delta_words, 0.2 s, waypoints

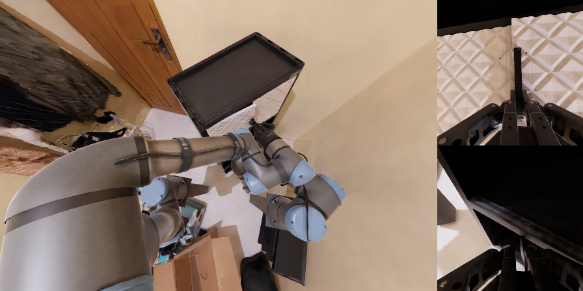R 44 1292 222, -63 73 28, 43 3 90, 11. L 113 533 291, -32 46 83, -93 1 -36, 12. Camera 1598, -9 94 33, 100 10 0

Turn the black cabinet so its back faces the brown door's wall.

R left 10 away 3 cw 2 close 1 L left 7 down 2 away 1 tipnear 1 cw 1 close 12
